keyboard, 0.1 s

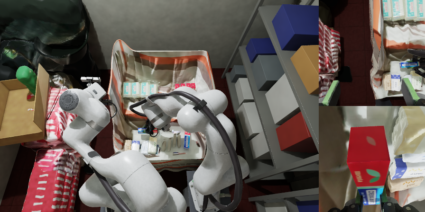R -83 1256 497, -54 84 -8, 5 -7 -100, 27. L -291 848 477, -1 88 47, 100 0 2, 91. Camera 1240, 1 88 48, 100 -1 0

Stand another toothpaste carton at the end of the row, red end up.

R> d14 r16 w13 l2 x27
